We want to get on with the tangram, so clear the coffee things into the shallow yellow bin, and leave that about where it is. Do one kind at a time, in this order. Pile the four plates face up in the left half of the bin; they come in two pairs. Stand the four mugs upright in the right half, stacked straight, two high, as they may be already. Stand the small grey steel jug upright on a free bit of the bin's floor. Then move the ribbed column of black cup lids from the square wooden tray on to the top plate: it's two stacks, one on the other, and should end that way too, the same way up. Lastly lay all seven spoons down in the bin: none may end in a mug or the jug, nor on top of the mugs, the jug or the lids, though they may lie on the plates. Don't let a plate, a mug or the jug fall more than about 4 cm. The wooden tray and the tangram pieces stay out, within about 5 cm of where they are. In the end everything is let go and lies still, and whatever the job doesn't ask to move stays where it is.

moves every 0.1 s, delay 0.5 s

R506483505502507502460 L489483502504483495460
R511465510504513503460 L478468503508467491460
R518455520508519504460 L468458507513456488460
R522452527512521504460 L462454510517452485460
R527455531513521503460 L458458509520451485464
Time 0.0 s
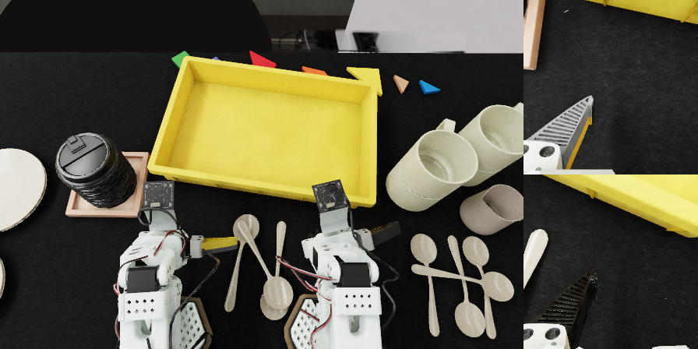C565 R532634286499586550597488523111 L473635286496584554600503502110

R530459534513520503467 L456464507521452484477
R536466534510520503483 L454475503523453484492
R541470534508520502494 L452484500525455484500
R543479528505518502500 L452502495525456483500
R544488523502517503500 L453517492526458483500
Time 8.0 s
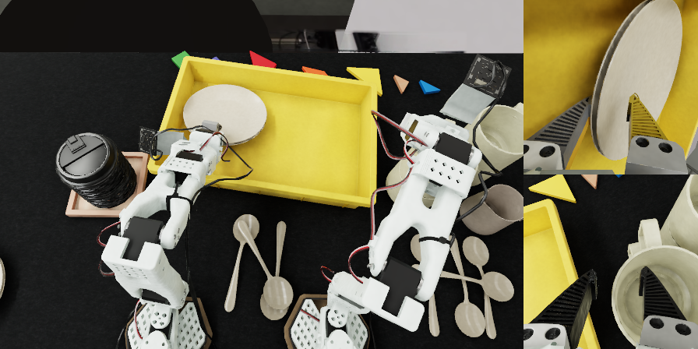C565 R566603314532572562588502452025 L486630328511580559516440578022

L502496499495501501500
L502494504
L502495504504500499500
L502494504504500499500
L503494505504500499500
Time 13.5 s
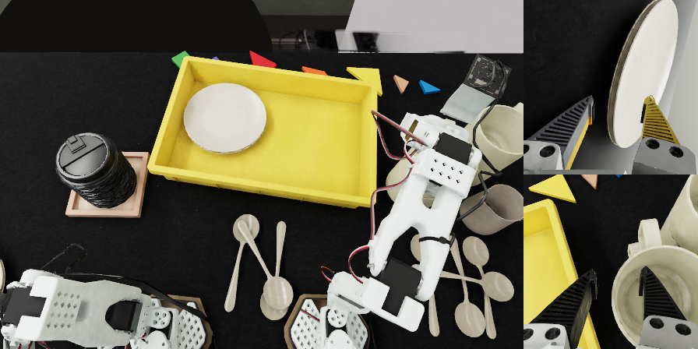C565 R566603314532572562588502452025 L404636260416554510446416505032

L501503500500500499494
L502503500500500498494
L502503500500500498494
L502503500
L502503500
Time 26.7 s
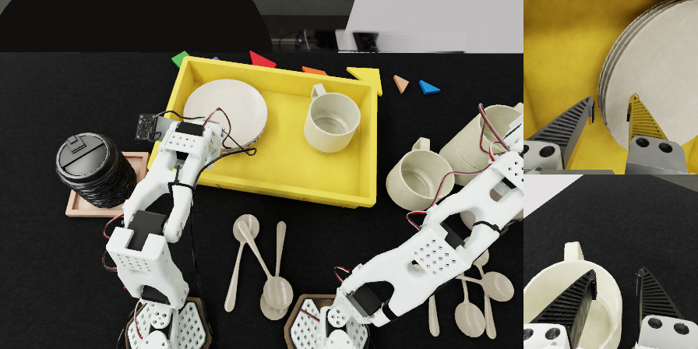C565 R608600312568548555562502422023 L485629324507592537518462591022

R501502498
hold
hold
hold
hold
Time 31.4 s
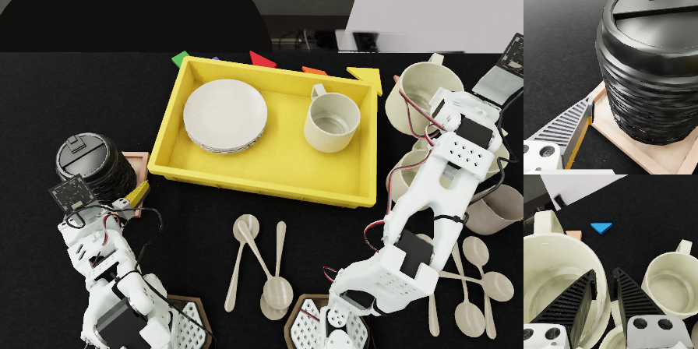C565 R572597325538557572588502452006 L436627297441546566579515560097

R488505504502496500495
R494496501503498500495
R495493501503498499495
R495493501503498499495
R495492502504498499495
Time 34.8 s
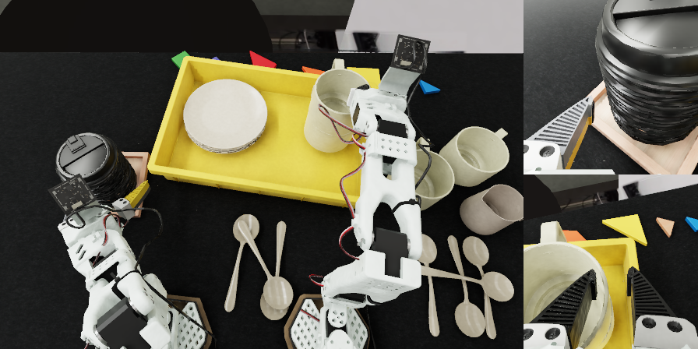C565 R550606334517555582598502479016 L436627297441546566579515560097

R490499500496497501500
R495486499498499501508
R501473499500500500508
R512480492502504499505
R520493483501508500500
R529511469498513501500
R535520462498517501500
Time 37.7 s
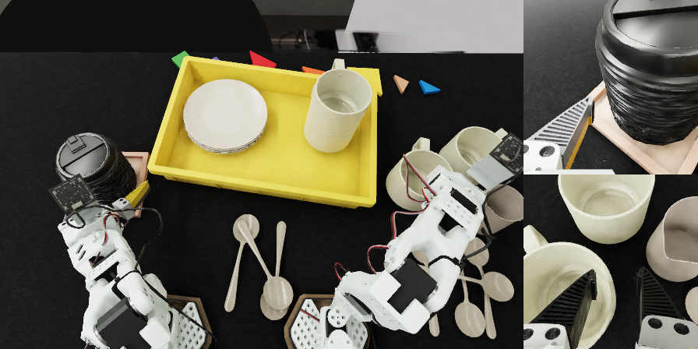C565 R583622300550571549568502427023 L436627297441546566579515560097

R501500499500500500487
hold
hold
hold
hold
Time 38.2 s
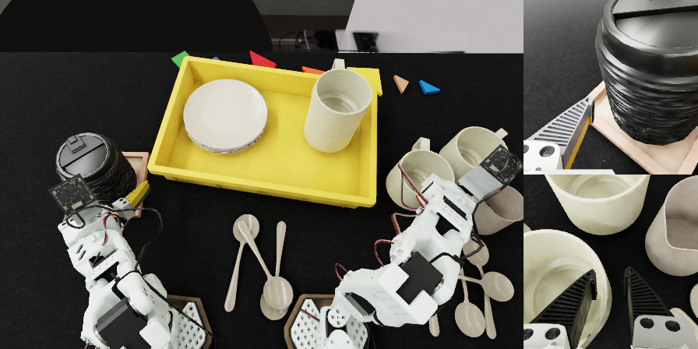C565 R584626299551572548567502426004 L436627297441546566579515560097

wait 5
R501487501501500499497
R503474502502500498497
R500462500503500497497
R498450498505500495497
R490441499506497494497
R482438500506494494497
R477437504507491493497
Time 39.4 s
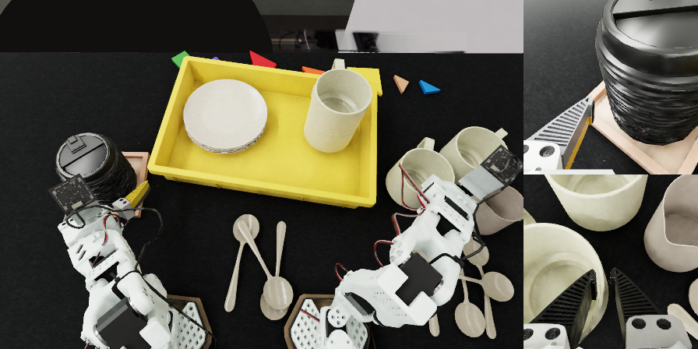C565 R582626297547576545567502426004 L436627297441546566579515560097

R473438508508489493497
R468443513509485493497
R465446517510482493497
R460456522510479494497
R456463525510476495497
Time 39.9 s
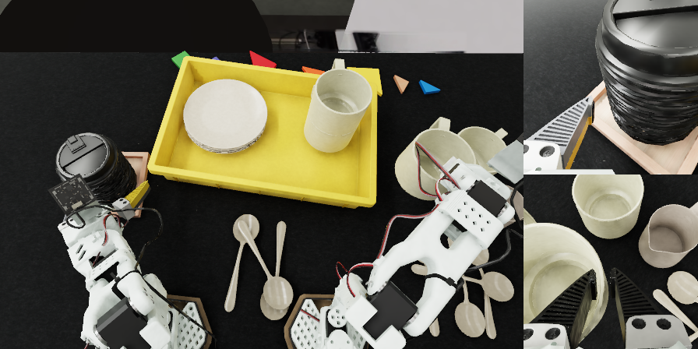C565 R577601296547573549571502429004 L436627297441546566579515560097

R450475527509474496497
R447483528510473497497
R445496525508473498497
R445503522508474499497
R448518515504477500497
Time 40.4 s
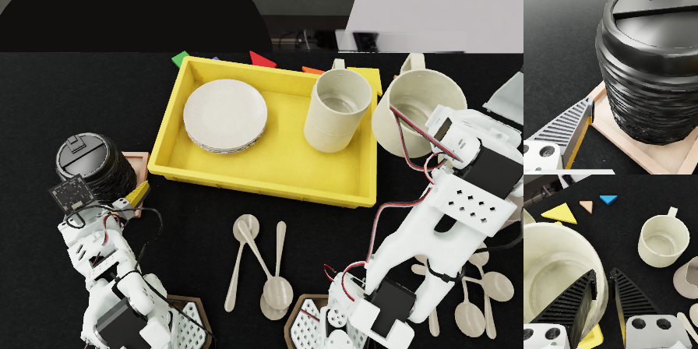C565 R559578305534562571590502456004 L436627297441546566579515560097

R452526512502480500497
R466537506498486500497
R477544503496491500497
R497547500494499500497
R510547497492504499497
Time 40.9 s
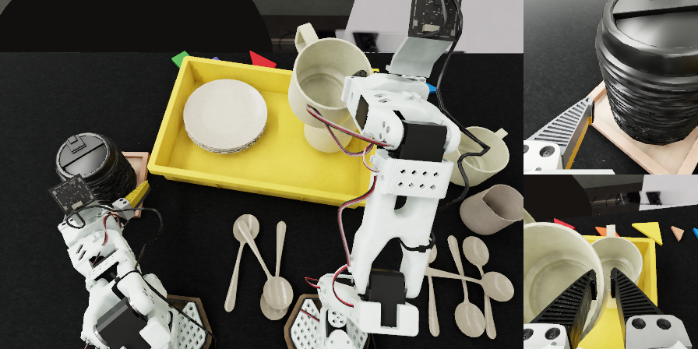C565 R533580319499555584600501500004 L436627297441546566579515560097

R519544495492508500497
R524541494493510500497
R515531496496507500497
R506521499499503500497
R501513501
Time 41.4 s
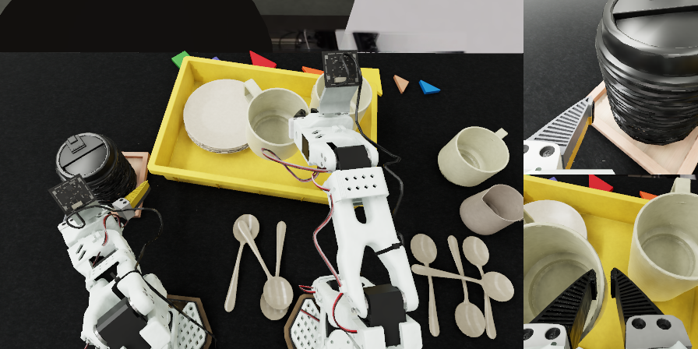C565 R525606320491566575599501511004 L436627297441546566579515560097

R500510501
R500503502502500500514
R500499501501500500514
R500498501501500501511
R499498501
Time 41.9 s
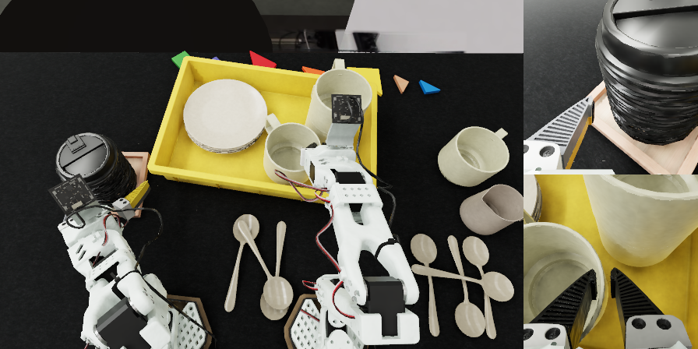C565 R531623317498572569600501501004 L436627297441546566579515560097

R500498501
R500498501
R499498501
hold
R495493500501499501500
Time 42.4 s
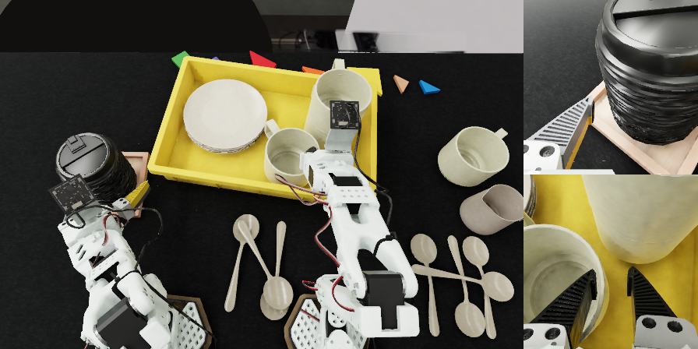C565 R531624318498571570600501501017 L436627297441546566579515560097

R490487499500497501500
R496478498500498500508
R501472498501501501508
R510481491499505501505
R516493482496508500500
R528502487494514501500
R536506495493518501500
R547504509495521501500
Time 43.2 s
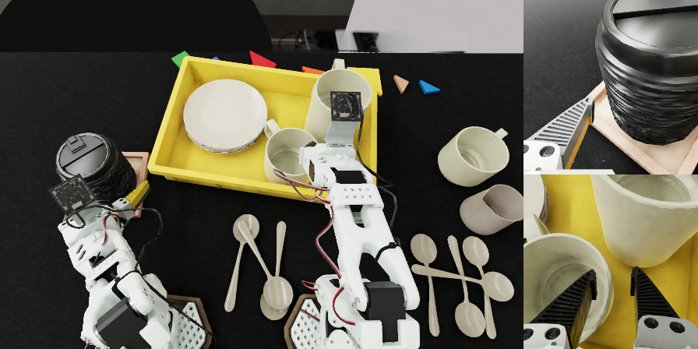C565 R530615317497571571600501503023 L436627297441546566579515560097

R555499520499522501500
R557499522501520500500
R557500520502518500500
R558501517503517499500
R559501515505516498500
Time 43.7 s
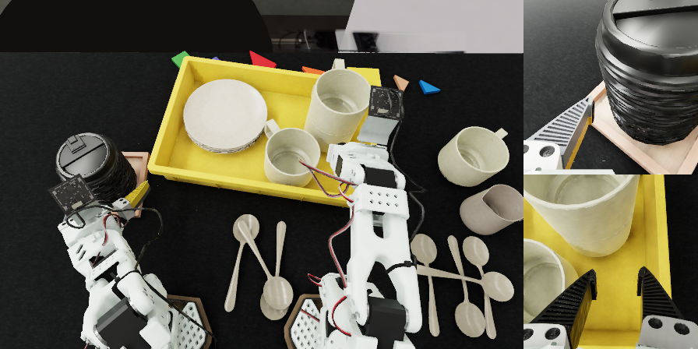C565 R546613314513575565598502478024 L436627297441546566579515560097

R557506510505515497500
R556510506506514496500
R539516503504510498500
R523520501501506499500
R509513500
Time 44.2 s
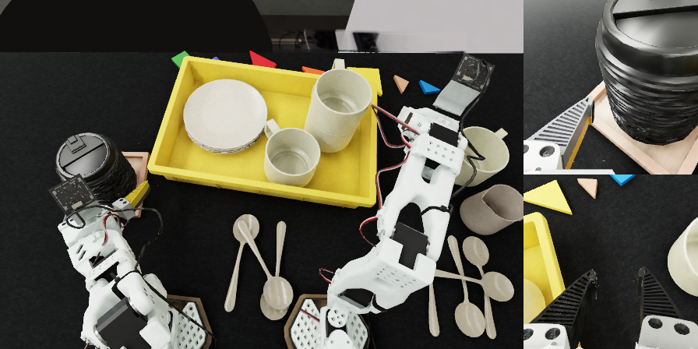C565 R576611325536569563586502448024 L436627297441546566579515560097

R503506499
R500502500
R500503500
R500503500
hold
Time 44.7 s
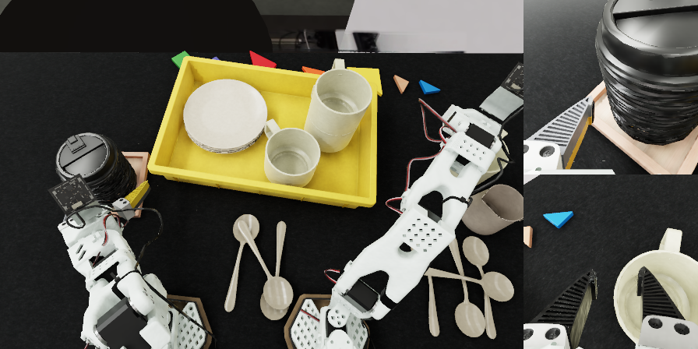C565 R594616327548564560577502436024 L436627297441546566579515560097

R500502500
R500502500
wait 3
R500510500499500501500
R500520499498500502500
R500523499497500502500
R500523499497500502500
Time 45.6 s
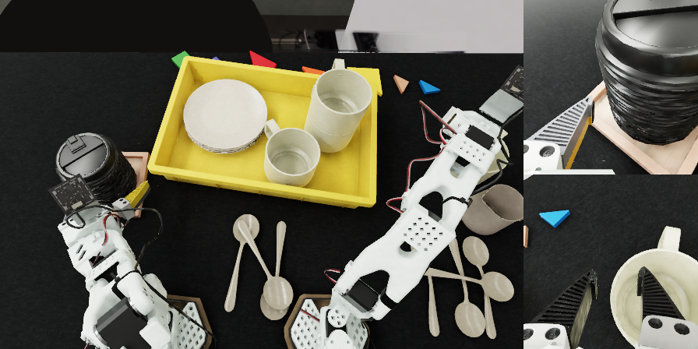C565 R594617327548564560577502436024 L436627297441546566579515560097

R502515496498501502500
R504509494498502502500
R504504496499502501477
R501503499500500500476
R500500500500500500486
hold
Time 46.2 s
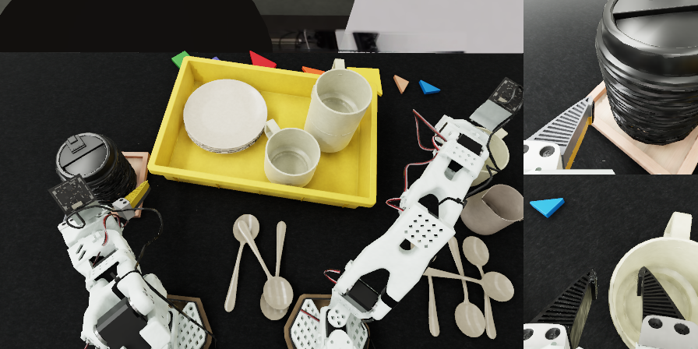C565 R595625327547566559577502436024 L436627297441546566579515560097

hold
hold
hold
hold
hold
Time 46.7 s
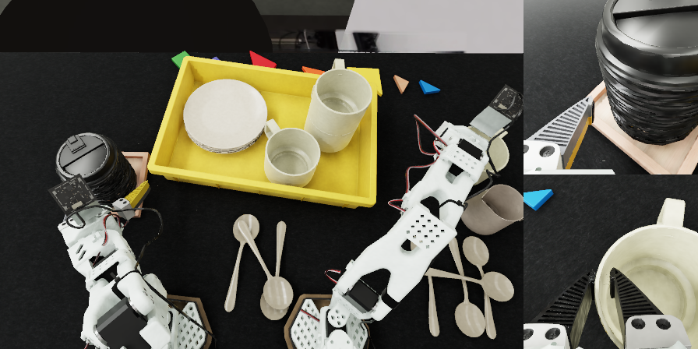C565 R596626325548567557576502435004 L436627297441546566579515560097

hold
R501486501501500499497
R501473502502500498497
R494464502503498497497
R487458503505496495497
R474454499506494495497
R461454497506490495497
R454457496506488495497
R452457494507488495497
R450461492506486496497
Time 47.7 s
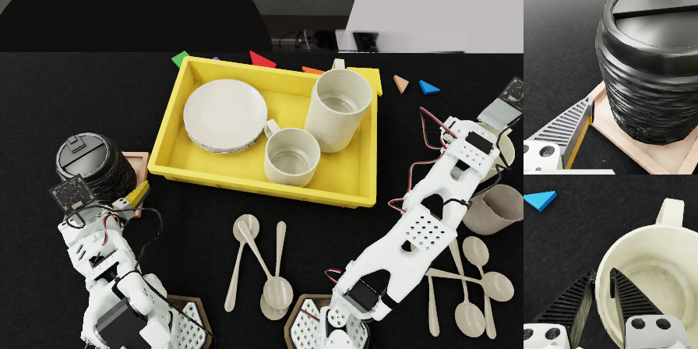C565 R594618324547568556576502435004 L436627297441546566579515560097

R449464491505485497497
R449466488506484497497
R448467486507483497497
R448470484506481497498
R448472482506479498498
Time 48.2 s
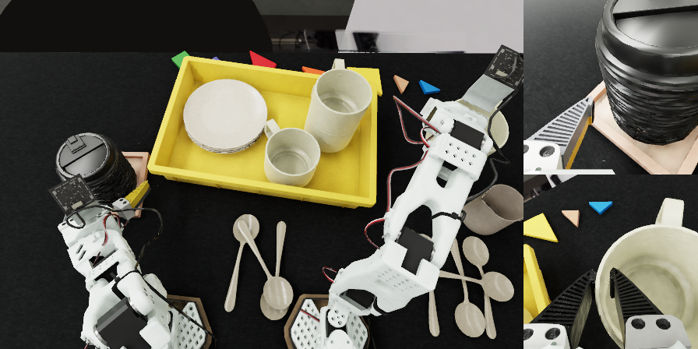C565 R572600321538563568587502450004 L436627297441546566579515560097

R448475479505478498498
R447477477505475499498
R447483479505473499498
R448490481503472500498
R455504492500476499498
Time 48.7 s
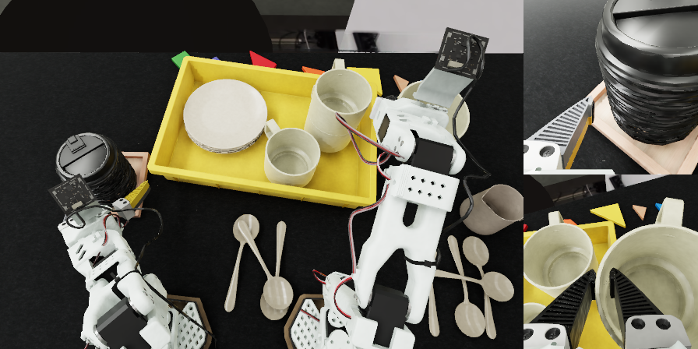C565 R546587314516559579598502479004 L436627297441546566579515560097

R461514503498480499498
R470528516496488498498
R475537526495493498498
R487537522495498498498
R496530515497500499498
